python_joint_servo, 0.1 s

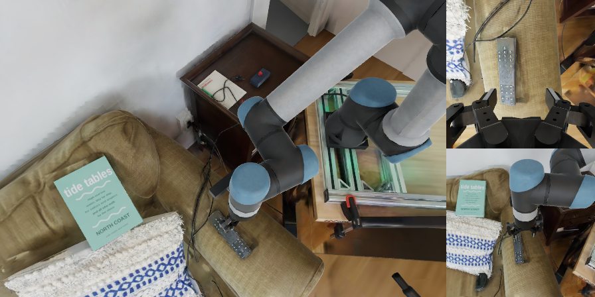R joints -151 -76 116 -131 -90 75, 373 362 357, 1 0 -100, -71 -70 0, 66. Camera 412 562 1165, 3 -46 -89, -100 -7 0
arm.servo_j([-2.629, -1.322, 2.032, -2.284, -1.573, 1.308])
arm.gripper.move(0.066)

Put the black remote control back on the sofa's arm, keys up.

finish()
